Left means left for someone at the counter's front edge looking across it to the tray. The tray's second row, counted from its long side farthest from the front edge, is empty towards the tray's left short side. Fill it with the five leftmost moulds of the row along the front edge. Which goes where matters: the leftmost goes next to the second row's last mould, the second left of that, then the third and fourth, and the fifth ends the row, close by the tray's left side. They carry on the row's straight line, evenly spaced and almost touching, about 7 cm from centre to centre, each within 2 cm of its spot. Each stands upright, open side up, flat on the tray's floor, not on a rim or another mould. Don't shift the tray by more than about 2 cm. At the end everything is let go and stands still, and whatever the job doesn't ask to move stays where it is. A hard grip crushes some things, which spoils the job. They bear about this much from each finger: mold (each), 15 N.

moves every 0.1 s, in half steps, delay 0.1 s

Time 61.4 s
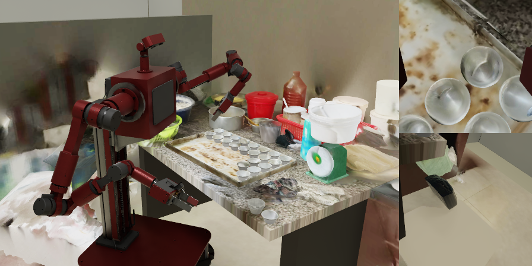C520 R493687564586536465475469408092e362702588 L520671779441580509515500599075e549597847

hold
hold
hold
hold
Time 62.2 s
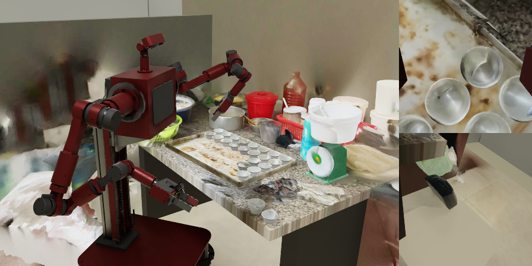C520 R493687564586536465475469408092e362702588 L520671779441580509515500599075e549597847

done
